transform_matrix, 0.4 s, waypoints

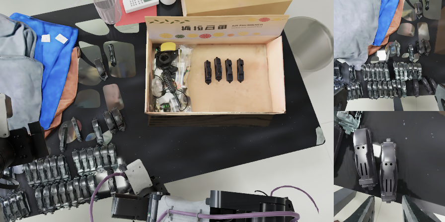R 155 61 43, 41 13 -90, 32 -95 1, 28. L 282 275 364, 48 -1 -88, 1 -100 1, 90. Camera 96 5 1005, 27 -6 -96, -21 -98 0
right matrix: 0.853 0.320 0.413 0.155 0.294 -0.947 0.128 0.061 0.432 0.012 -0.902 0.043; gripper: 0.028
left matrix: 0.877 0.007 0.480 0.282 0.011 -1.000 -0.006 0.275 0.480 0.011 -0.877 0.364; gripper: 0.090

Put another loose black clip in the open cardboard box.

right matrix: 0.856 0.320 0.406 0.159 0.292 -0.948 0.131 0.064 0.427 0.006 -0.904 0.019; gripper: 0.027
left matrix: 0.877 0.007 0.481 0.282 0.012 -1.000 -0.007 0.275 0.481 0.011 -0.877 0.364
